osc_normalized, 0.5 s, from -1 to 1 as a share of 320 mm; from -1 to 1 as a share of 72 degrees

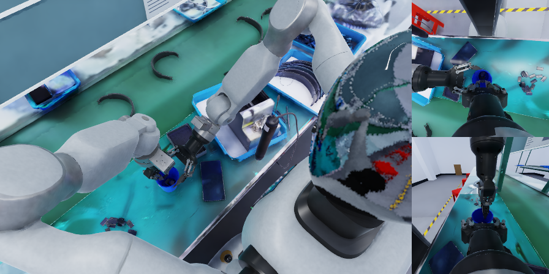R 396 56 85, 3 85 -53, 100 -4 0, 73. L 403 59 100, 0 -14 -99, -9 99 -13, 21. Camera 37 236 964, 37 -38 -85, -71 -70 0

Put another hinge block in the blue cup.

[0.000, 0.000, 0.000, 0.000, 0.000, 0.000, -0.18, -0.003, -0.008, -0.068, 0.002, 0.001, -0.001, 0.68]
